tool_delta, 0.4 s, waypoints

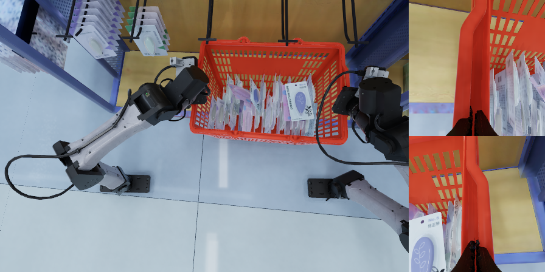R 338 682 268, 2 69 73, 98 14 -16, 4. L -84 707 308, 23 79 58, 97 -22 -8, 3. Camera 978, -9 97 21, 100 9 0

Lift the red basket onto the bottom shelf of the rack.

R540485556512503501496 L554498533501507502497
